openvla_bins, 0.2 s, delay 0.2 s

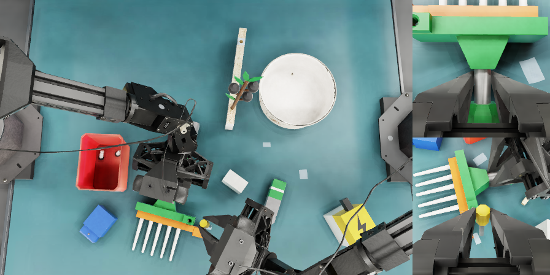R 1 158 653, -69 -27 67, 49 -86 16, 13. L -75 107 765, -16 67 73, -96 -26 3, 15. Camera 791, 0 -20 -98

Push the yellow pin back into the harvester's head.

122 126 128 137 108 130 2 128 128 128 128 128 128 26
